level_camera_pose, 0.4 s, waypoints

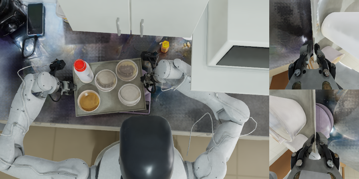R 42 1553 328, -45 89 -1, 89 45 7, 4. L -286 1552 298, 43 90 8, 89 -44 8, 4. Camera 1624, 0 98 19, 100 0 0
R510888332455589499589545507004 L428888325543590508589456508004

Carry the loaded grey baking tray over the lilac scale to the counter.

R469888336455589495588546515000 L389889323544589511588455516000
